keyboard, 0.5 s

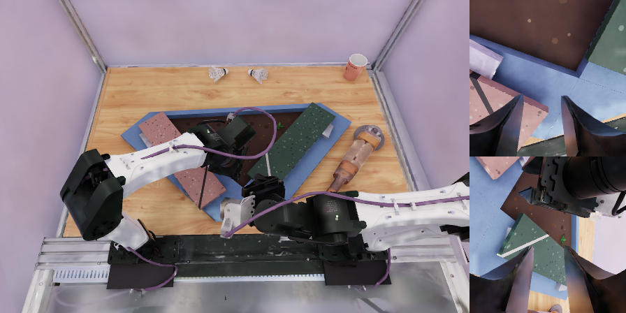R 56 622 245, -56 54 63, 1 -75 66, 32. L -17 737 335, 16 92 35, 94 -4 -34, 39. Camera 838, 0 89 46, 100 0 0

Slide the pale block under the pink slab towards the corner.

R> a46 f35 s22 i11 q2 l1 L> a11 r3 w21 k4 e7 j6 z15
